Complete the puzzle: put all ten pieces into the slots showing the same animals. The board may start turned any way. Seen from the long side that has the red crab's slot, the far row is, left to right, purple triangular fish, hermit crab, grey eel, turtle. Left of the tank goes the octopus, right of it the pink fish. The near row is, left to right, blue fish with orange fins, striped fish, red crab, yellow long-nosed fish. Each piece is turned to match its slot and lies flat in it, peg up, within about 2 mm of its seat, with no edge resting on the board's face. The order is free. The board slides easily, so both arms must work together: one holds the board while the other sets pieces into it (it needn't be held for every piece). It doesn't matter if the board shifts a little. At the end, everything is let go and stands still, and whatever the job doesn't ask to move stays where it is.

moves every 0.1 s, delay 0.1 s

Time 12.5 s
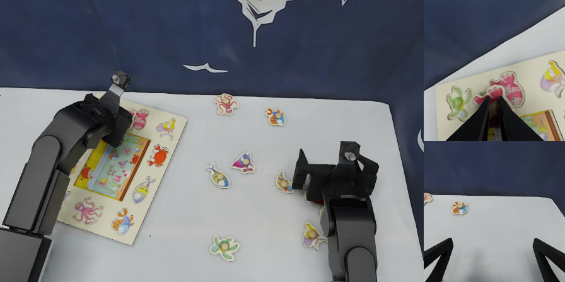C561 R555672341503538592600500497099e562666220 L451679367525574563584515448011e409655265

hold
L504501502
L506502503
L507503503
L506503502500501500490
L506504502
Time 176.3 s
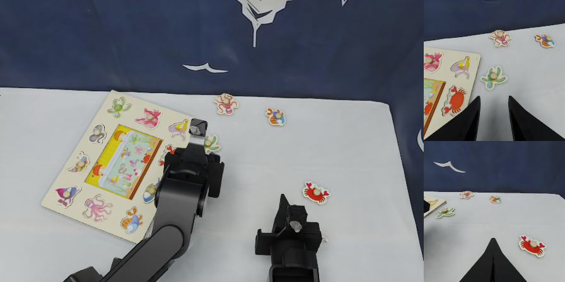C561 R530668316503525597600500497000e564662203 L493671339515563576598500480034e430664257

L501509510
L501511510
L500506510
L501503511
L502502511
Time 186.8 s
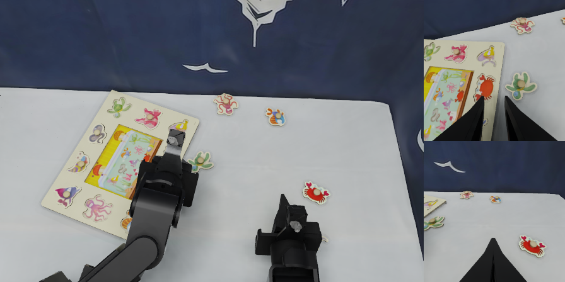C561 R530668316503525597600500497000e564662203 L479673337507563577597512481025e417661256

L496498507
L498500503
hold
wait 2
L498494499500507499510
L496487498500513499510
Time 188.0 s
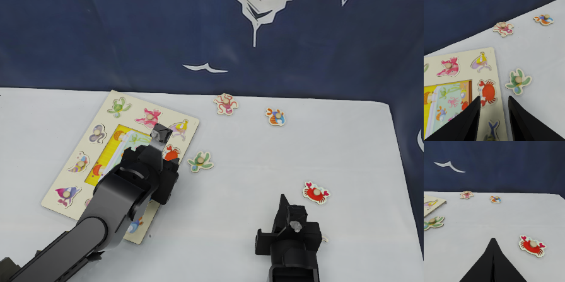C561 R530668316503525597600500497000e564662203 L477670337538563568584507447034e398651259

L494491500502518498500
L495495500500518498500
L493499500499517499500
L492502502499516499500
L493504501499517499500
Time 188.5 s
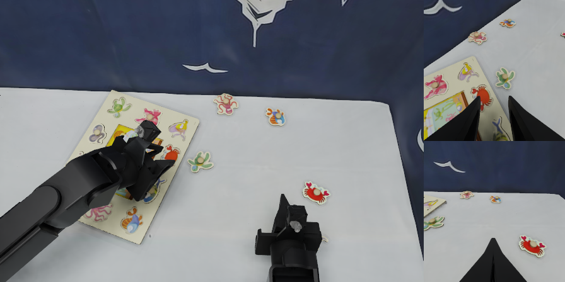C561 R530668316503525597600500497000e564662203 L476666336561559552563504422034e386641263

L495506501498517500500
L496508501497517500500
L505515501497516500500
L509521504497513501500
L509518502497508500500
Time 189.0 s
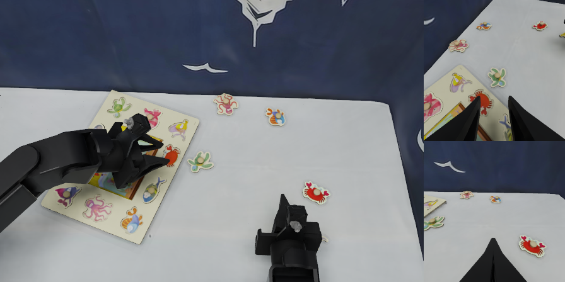C561 R530668316503525597600500497000e564662203 L475667337576558530536502407034e382633271

L514514501497503500500
L515513498e513511503
L517512498e514512503
L515509498
L508508498
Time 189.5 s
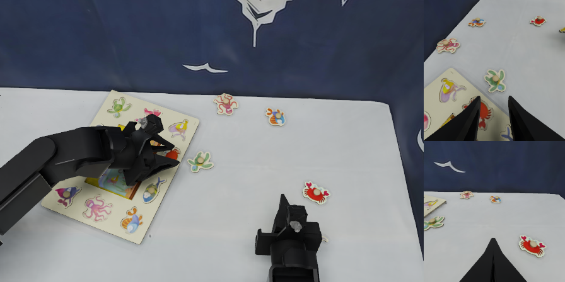C561 R530668316503525597600500497000e564662203 L480672339577559525531500405034e386634276

L508508498
L511508497
L513509497
L512509497
L509507496
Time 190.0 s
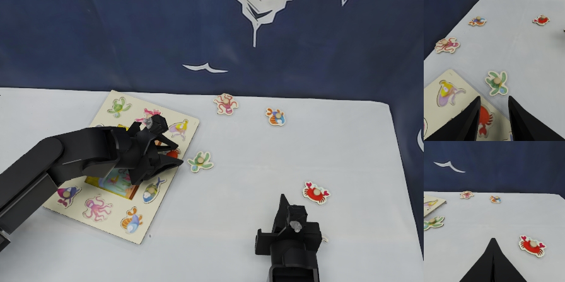C561 R530668316503525597600500497000e564662203 L482674340577559526532500405034e388635276

L508505495
L507504495
L507504495
L507504495
L507504495
L505504495
L503503496
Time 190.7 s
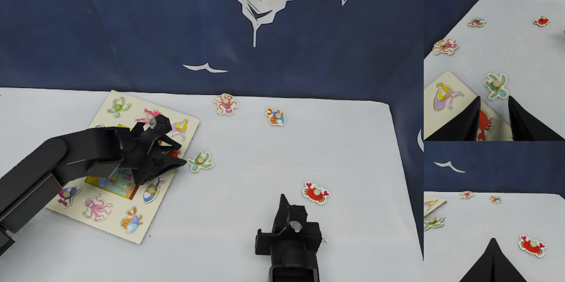C561 R530668316503525597600500497000e564662203 L483675340577558526532500405034e390636277

L501502498
L501502498
L501501498
L501501498
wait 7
L506504503
L511508505
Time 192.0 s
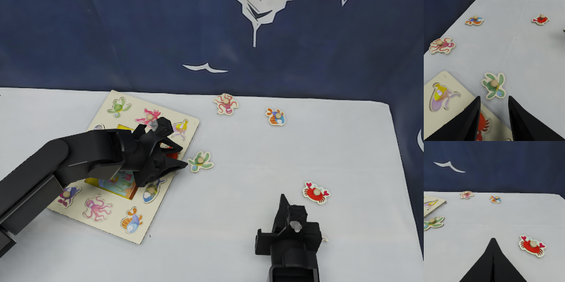C561 R530668316503525597600500497000e564662203 L484676339577559525531500405034e390637277

L513509505
L508506507
L502504507
L502503507
L503502508
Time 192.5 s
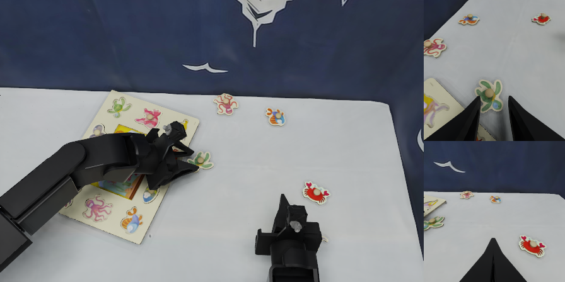C561 R530668316503525597600500497000e564662203 L489680339577559524531498405034e395639278

L504502508
L504501509
L503500509
L501498508
L499496507
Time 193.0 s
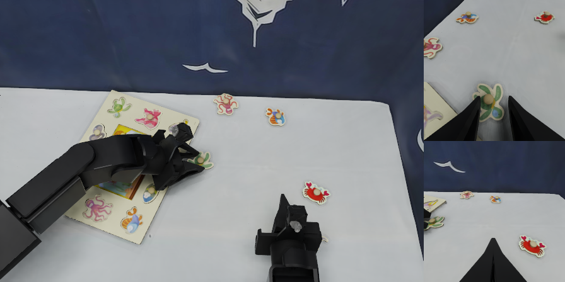C561 R530668316503525597600500497000e564662203 L492682340577559524531498405034e397640279

L497496507
L497496507
L497496507
L497496507
L498497505
L498499503
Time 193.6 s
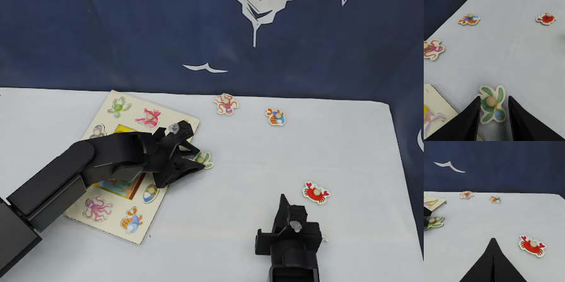C561 R530668316503525597600500497000e564662203 L492681341577558525531499405034e397640280

L498500502
L498500502
L499499501
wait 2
L502501501
L504503502
L504504503
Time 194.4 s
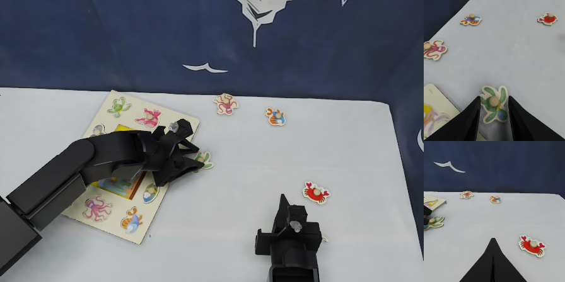C561 R530668316503525597600500497000e564662203 L492681342577559525532499405034e398640280

L507505501
L507505500
L505506499
L503505499
L502504498
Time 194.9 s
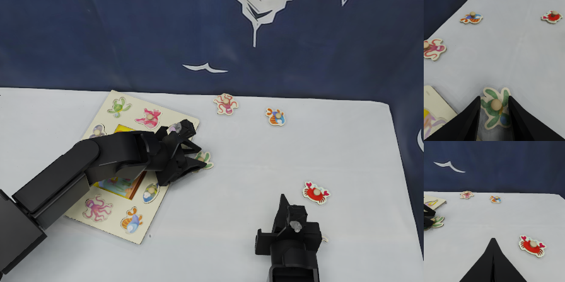C561 R530668316503525597600500497000e564662203 L493683343577559526532500405034e399640281

L503502498
L503502498500500499466
L503501498500500499466
L503502497499500500481
L503502497500500500489
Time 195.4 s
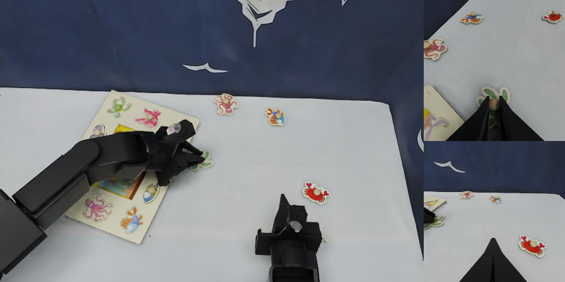C561 R530668316503525597600500497000e564662203 L493683343577558526532500405011e399640281

L502501498500500500489
L501501498500500500489
L501501498
L501501498
L501501498
L501501498
L500501498
L501501498
hold
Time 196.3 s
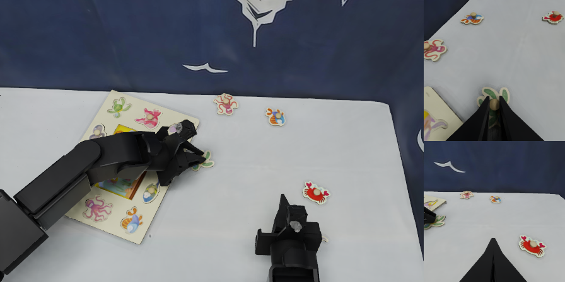C561 R530668316503525597600500497000e564662203 L493683343577558526532500405011e399641281

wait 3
L499501499500500500514
L500501499500500500511
L499501500500500500508
L500497503
L500497503
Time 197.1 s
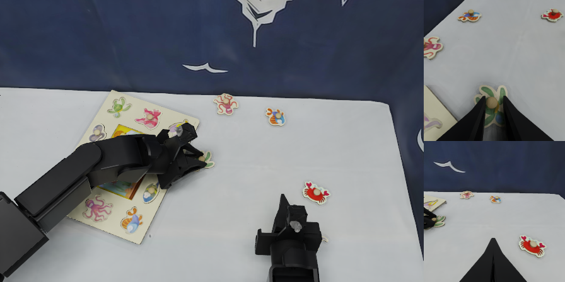C561 R530668316503525597600500497000e564662203 L493684342577558526532499405021e399641280

L500496503
L501498503
L502499503
L502499503
L501499503
L499499504500500500478
L499499504500500500478
L498499504500499500489
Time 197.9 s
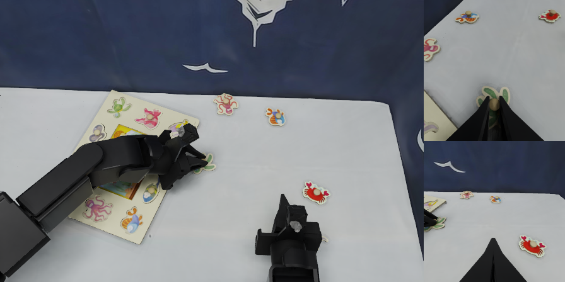C561 R530668316503525597600500497000e564662203 L494684342577558525531499405011e400641281

L499499503500499500489
L500499501500500500489
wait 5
L500492500
L500484500
L488476505501498500490
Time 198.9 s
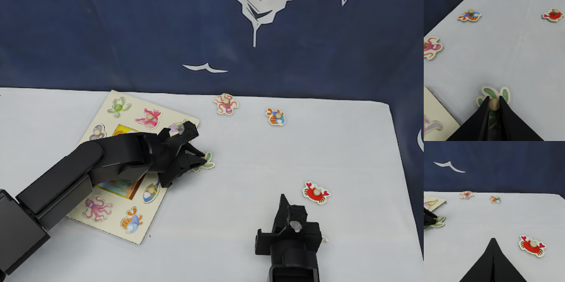C561 R530668316503525597600500497000e564662203 L494684342576559525532499405011e399641281

L476471511503495500490
L461478517504492502490
L459483518503491503490
L463487516502492503490
L465486515503492502490
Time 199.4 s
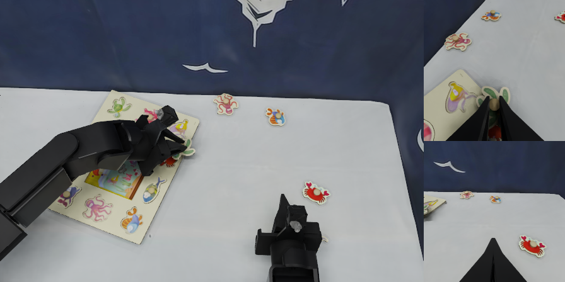C561 R530668316503525597600500497000e564662203 L482677347571562533541502409011e392637279

L463488516503491502490
L462489515502492502490
L462492514501492503490
L460492516501491503490
L460491517502491503490
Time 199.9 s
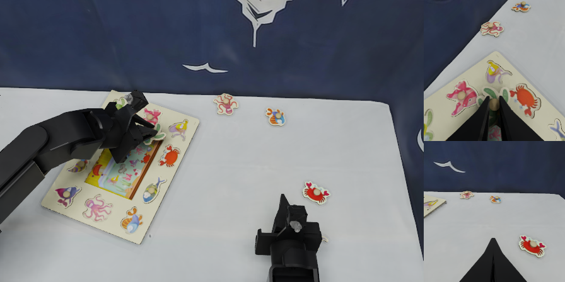C561 R530668316503525597600500497000e564662203 L465674355563565544553506415011e386633276

L458493518502491503490e489495492
L457494518501491504490e491495493
L457497518501490504490
L456500516501490504490
L455498517501489505490
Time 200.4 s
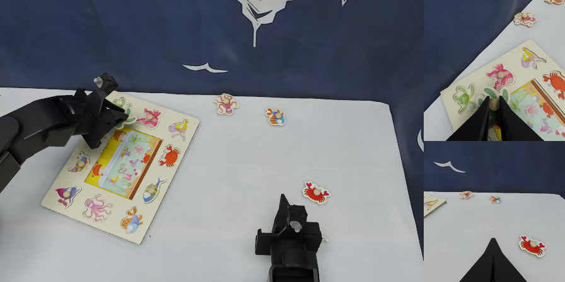C561 R530668316503525597600500497000e564662203 L451672362554567551562510422011e382630275

L456496518501489505490
L458497521501489504490
L460500521501490504490
L465502517500491504490
L484504511500494503490
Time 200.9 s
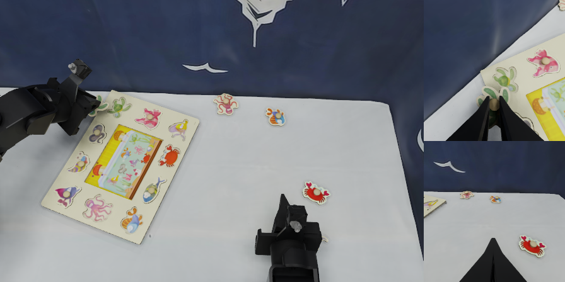C561 R530668316503525597600500497000e564662203 L435673371541569559573514433011e380628275

L500504507501497501490
L510505504
L512505503
L507505502
L504504502
